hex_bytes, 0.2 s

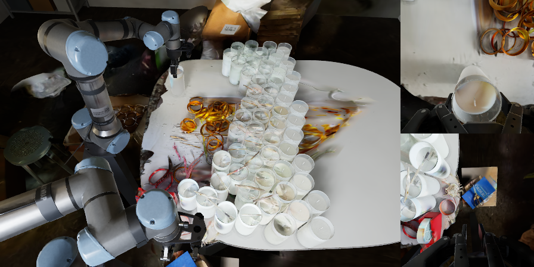R -84 778 153, 0 100 0, -10 0 -100, 26. L -130 882 1021, 0 100 0, -9 0 -100, 82. Camera 1040, 0 82 57, 100 0 0

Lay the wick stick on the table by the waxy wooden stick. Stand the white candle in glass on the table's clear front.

800800800800800800B237F37FF806800800800500
